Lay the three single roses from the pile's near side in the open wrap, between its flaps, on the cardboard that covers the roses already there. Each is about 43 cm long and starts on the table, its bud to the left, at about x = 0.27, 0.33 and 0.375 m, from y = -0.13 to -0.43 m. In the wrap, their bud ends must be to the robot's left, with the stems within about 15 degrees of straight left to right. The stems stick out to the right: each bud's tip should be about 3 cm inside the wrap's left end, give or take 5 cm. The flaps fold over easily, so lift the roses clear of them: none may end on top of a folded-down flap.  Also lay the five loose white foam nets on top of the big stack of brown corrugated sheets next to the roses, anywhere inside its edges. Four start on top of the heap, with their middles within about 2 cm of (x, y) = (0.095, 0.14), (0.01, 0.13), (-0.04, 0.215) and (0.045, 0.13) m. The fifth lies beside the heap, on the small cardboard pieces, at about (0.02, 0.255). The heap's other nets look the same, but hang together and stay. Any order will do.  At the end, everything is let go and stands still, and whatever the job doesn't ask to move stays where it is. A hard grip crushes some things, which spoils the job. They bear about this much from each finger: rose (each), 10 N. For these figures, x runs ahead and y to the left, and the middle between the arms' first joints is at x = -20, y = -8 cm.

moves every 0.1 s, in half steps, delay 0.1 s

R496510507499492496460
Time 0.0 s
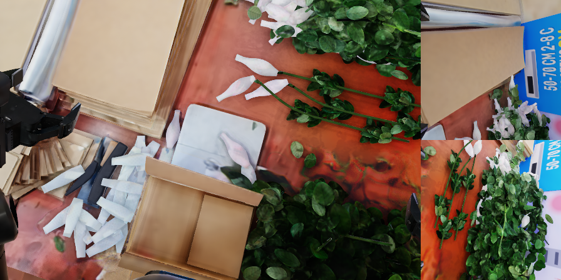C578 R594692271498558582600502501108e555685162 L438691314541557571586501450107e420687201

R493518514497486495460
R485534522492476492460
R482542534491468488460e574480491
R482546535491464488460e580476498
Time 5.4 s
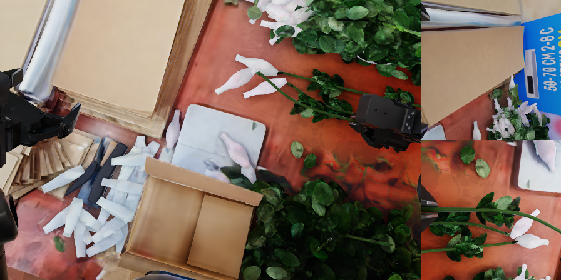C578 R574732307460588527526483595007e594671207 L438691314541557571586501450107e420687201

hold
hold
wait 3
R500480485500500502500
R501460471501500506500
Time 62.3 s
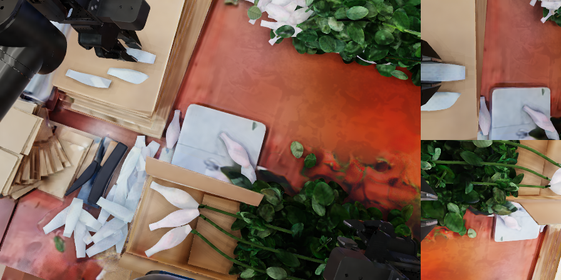C578 R558700252473587541529466590024e574671146 L463721339541590489474500403022e405664267

L504512507
L501514504e500494506
L501512504e498492507
L499510504
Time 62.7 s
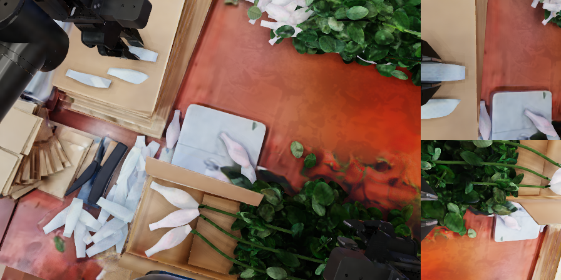C578 R558700252473587541529466590024e574671146 L464723340542590489474500403022e407663268

L501510504
L503508503
L502504501502500501515
L502502501502502501515
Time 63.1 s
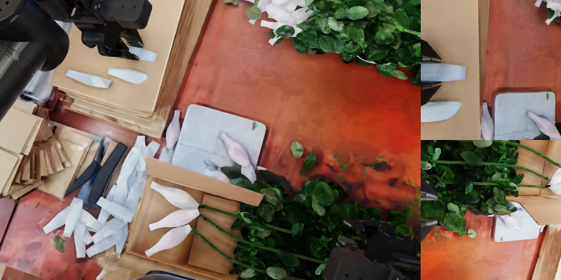C578 R558700252473587541529466590024e574671146 L464724341541590489474500403023e407663269

L502502500500502500511
hold
hold
hold
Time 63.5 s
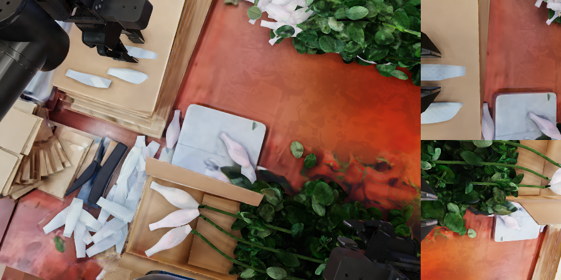C578 R558700252473587541529466590024e574671146 L464725341541591489474500403035e406662269

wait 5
L497480495
L492458492
L487460472
L485474450502504500500
L485494434500506500500
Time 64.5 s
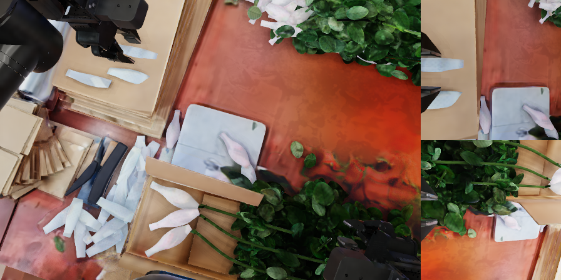C578 R558700252473587541529466590024e574671146 L463718337541590489473501404035e402662266

L485502432500504500500
L487504431500504500500
L487504433500506500500
L485504434500506500500
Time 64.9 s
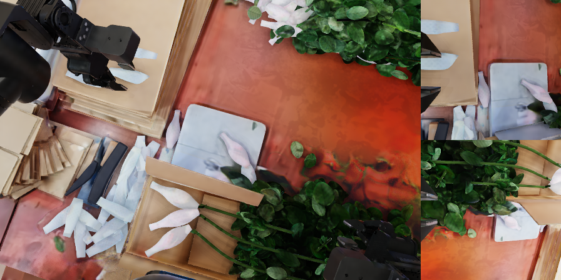C578 R558700252473587541529466590024e574671146 L460718323541590487469501405035e392661258

L485506434500504502500
L485508434500504502500
L487508431500506500500
L485510432500506500500
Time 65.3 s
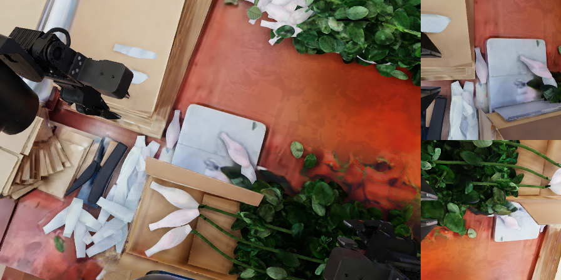C578 R558700252473587541529466590024e574671146 L458719309540590486465501406035e384658250

L485512434
L485514434498506500500
L485514432499506502500
L485516434500506502500
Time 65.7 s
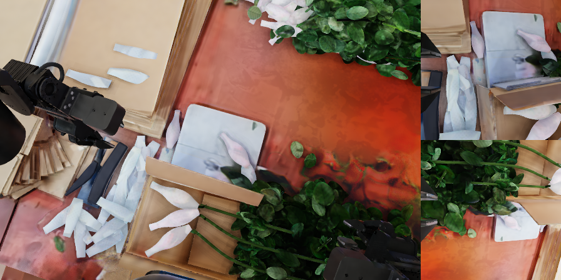C578 R558700252473587541529466590024e574671146 L455721296540590484462500408035e377653243

L485518434
L485520434500506500500
L485520432500508500500
L486518437
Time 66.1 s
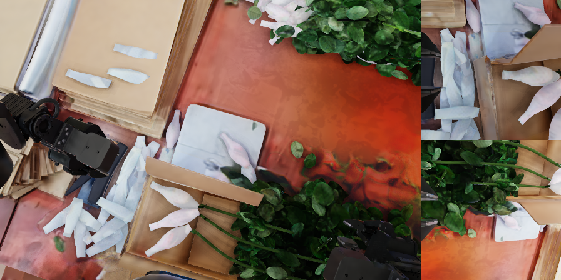C578 R558700252473587541529466590024e574671146 L452725283539590483458501409035e371646238

L489514447498504500500
L491512457
L494506477e495494489
L495504481500502500500e498496490
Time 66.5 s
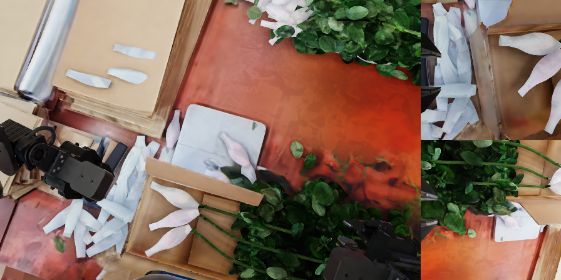C578 R558700252473587541529466590024e574671146 L450728274539590481456500410035e368641235

L497504480
L495506481500504500500
L496504484
L496504491
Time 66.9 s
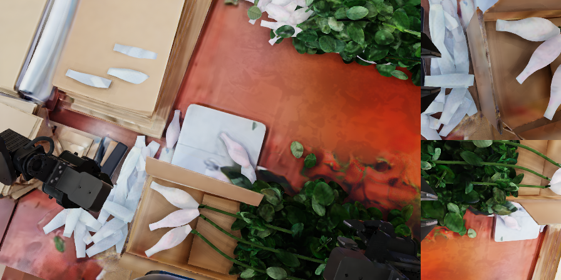C578 R558700252473587541529466590024e574671146 L450729269539590480454500411035e368639234

L498502490
L499502490
L498502490
L498502490
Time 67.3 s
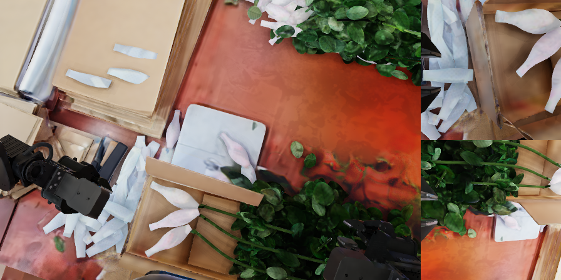C578 R558700252473587541529466590024e574671146 L449730267539590480454500411035e367638233

L499500494
hold
hold
hold
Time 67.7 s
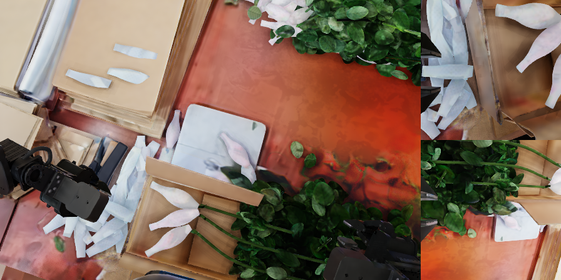C578 R558700252473587541529466590024e574671146 L449730266538590480454500411035e367638233

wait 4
L509518496500502502500
L516536490
L519540487
L518538489
L516534490
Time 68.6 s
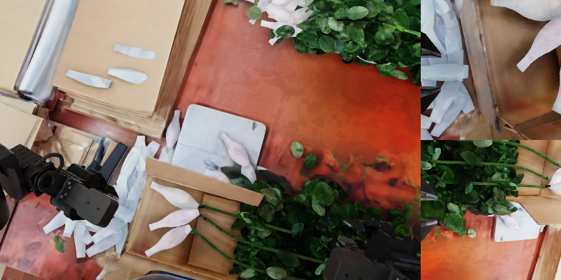C578 R558700252473587541529466590024e574671146 L452736265537591481453501412035e369645231

L514532490
L507520494500500500479
L501508498500500500479
L500502500500500500485
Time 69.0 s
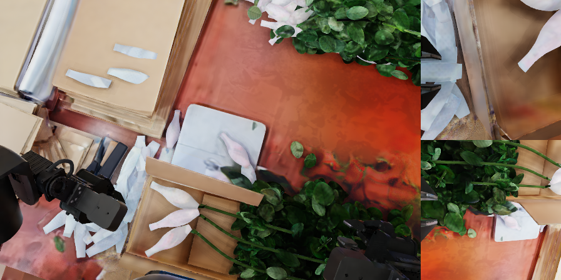C578 R558700252473587541529466590024e574671146 L454741263538591481453501412025e371650230

L500502498498500500494
hold
hold
hold
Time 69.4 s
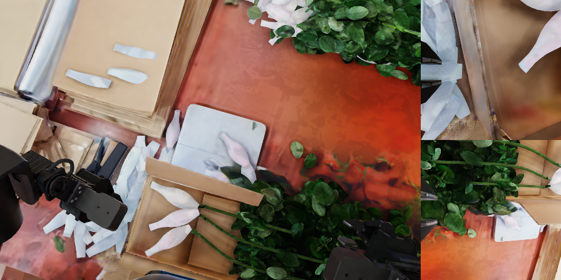C578 R558700252473587541529466590024e574671146 L454741264537591481453501412018e371649230

L494476501500500500506
L489452507
L487440514
L488442511
L492466508
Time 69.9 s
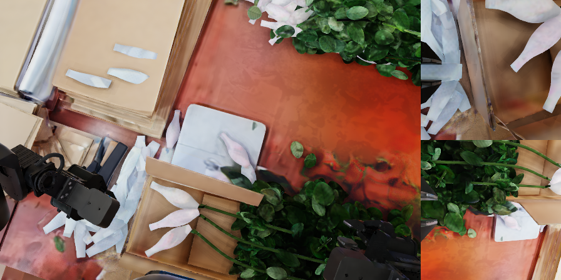C578 R558700252473587541529466590024e574671146 L452732264538590480453500412018e368642232

L497488505
Le500506492
Le500506492
hold
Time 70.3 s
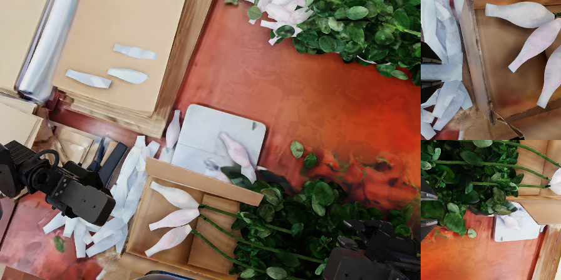C578 R558700252473587541529466590024e574671146 L451729265537591481453500412018e367639233

hold
L497494521500498500500
L496488542500496500500
L495484561502494500500
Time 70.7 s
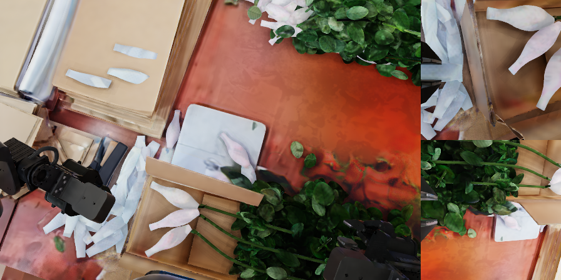C578 R558700252473587541529466590024e574671146 L451729267537591480454500411018e368640234

L495482567
L493482570500494500500
L494482572502492500500
L495482571502494500500
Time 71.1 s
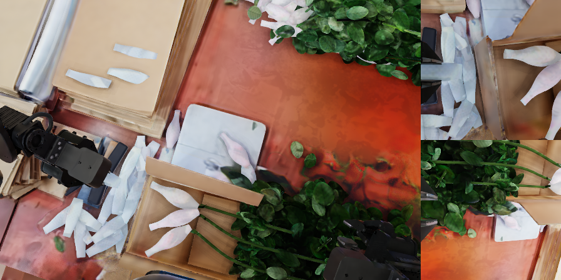C578 R558700252473587541529466590024e574671146 L450725280538591482457500410018e370643236

L495482569500494498500
L495482571500494498500
L494484572502494500500
L496486573502494500500
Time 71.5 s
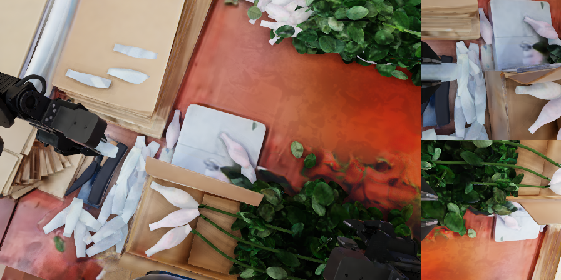C578 R558700252473587541529466590024e574671146 L448721294539590483461500408018e373648240

L495488571500494500500
L496490573502494500500
L496492573502494500500
L494496572
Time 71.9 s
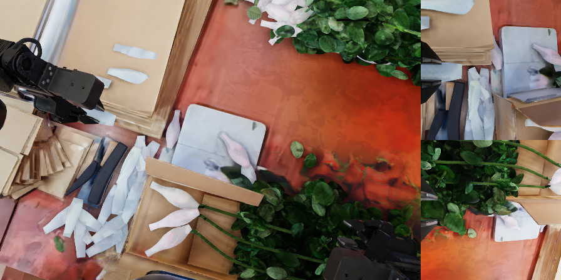C578 R558700252473587541529466590024e574671146 L447719309540591486465500406018e378653246

L494496572500494500500
L494498572500492500500
L495500571
L495500567500496498500
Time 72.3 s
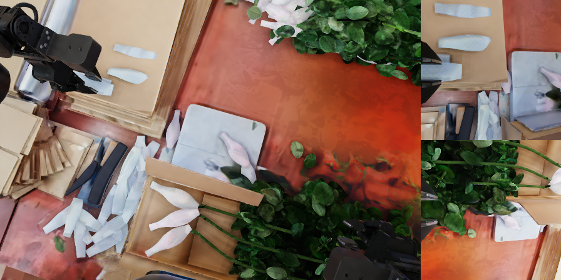C578 R558700252473587541529466590024e574671146 L445719322540591487469500405018e384657253

L497498561500494498500
L497500544
L500506533500498500500
L499512527
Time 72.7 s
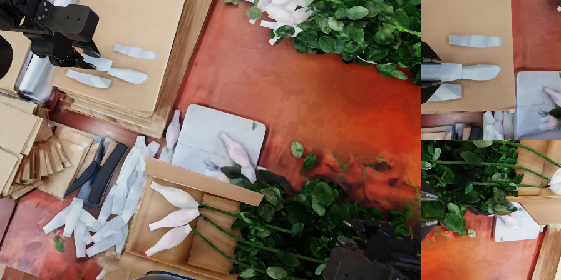C578 R558700252473587541529466590024e574671146 L444719334542590489472501404018e392658260

L500512523500498500500
L499508519
L501510512
L503514505
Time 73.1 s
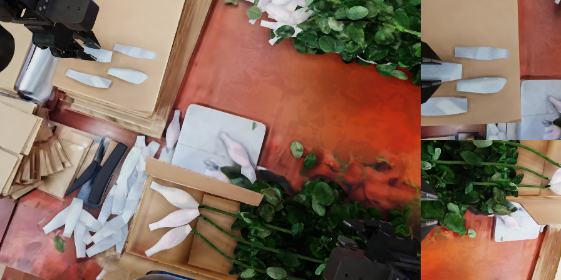C578 R558700252473587541529466590024e574671146 L443720339542590490474501404018e395659263

L502516501
L502514501
L502512501
L502512501
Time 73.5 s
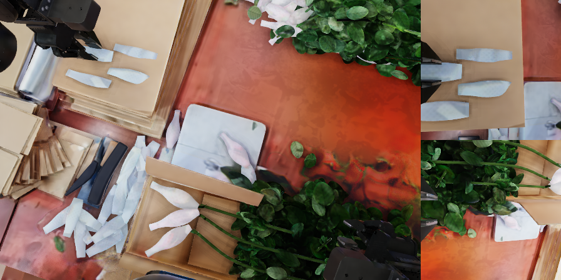C578 R558700252473587541529466590024e574671146 L443723340542590490474501403018e397659264

L502510501
L502506501498500500518
L504502499498500500518
L501502498500502500512
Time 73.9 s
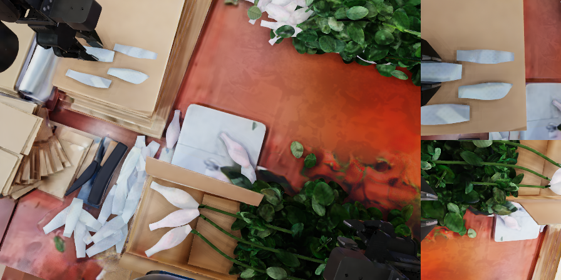C578 R558700252473587541529466590024e574671146 L444724340542590490474501403028e398660265

L501502498
L501502498
hold
hold
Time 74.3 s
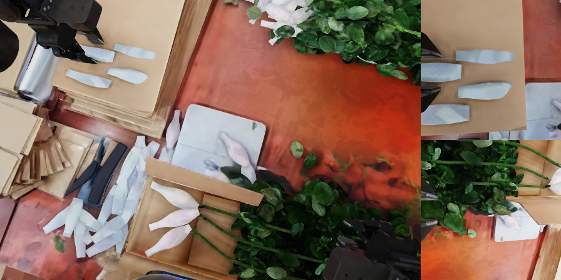C578 R558700252473587541529466590024e574671146 L444724340542590489473501404035e397660265

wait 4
L497480495
L494460491
L490460476502512501500
L491472457505524503500
L492490444507532502500
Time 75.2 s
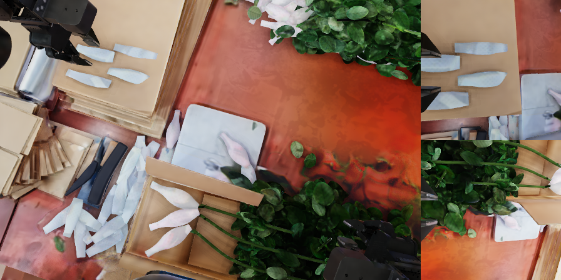C578 R558700252473587541529466590024e574671146 L443718336540591487467501405035e393658262

L492498438507534502500
L492504436505534505500
L494502437505536503500
L494504436505536503500e466472482
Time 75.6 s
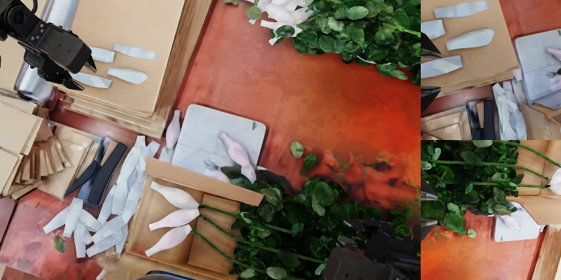C578 R558700252473587541529466590024e574671146 L441718323534592482445504417035e386655257

L491508434505534505500e466468482
L491508434505536505500
L493510434505536503500
L493510434505534503500
